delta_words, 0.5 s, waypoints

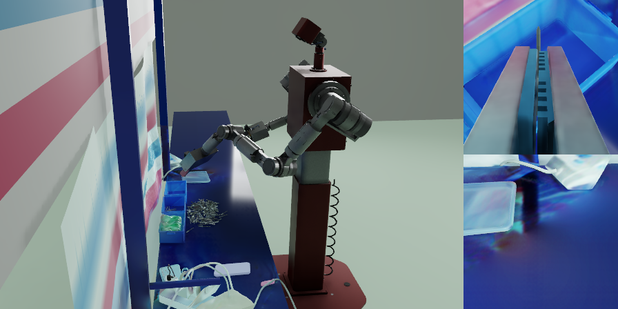R 17 722 2176, -92 37 -9, -9 3 100, 74. L -200 738 1798, -56 73 41, 58 -1 81, 1. Camera 866, 0 34 94, 100 0 0

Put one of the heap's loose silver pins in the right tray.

R right 0 L left 30 down 72 away 22 cw 1 close 1
